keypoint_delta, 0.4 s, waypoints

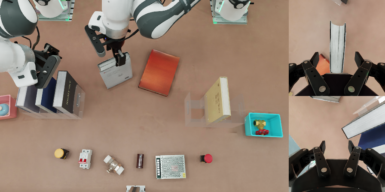R -356 763 386, 17 91 38, -53 41 -74, 59. L -131 798 433, -17 98 -8, -49 -1 87, 82. Camera 1045, 0 95 31, 100 0 0

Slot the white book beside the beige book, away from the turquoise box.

R496497503499501502494502494 L498512503508502502505499500
